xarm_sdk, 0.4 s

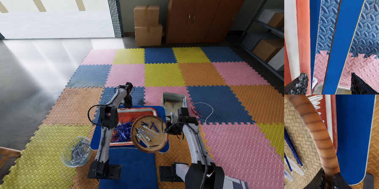R 233 -177 125, 17 41 -90, -1 -91 -42, 9. L 495 118 42, 8 -4 -100, 98 17 7, 51. Camera -51 -34 862, 63 4 -77, 3 -100 -2
right.set_servo_cartesian([233.3, -176.9, 124.6, -155.0, -8.8, -4.8])
right.set_gripper_position(79)
left.set_servo_cartesian([494.8, 117.7, 41.9, 176.1, 2.9, 99.5])
left.set_gripper_position(458)

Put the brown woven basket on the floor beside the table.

right.set_servo_cartesian([233.3, -177.0, 124.7, -155.0, -8.7, -4.8])
right.set_gripper_position(0)
left.set_servo_cartesian([444.7, 124.1, 87.0, 178.8, 0.6, 90.5])
left.set_gripper_position(467)
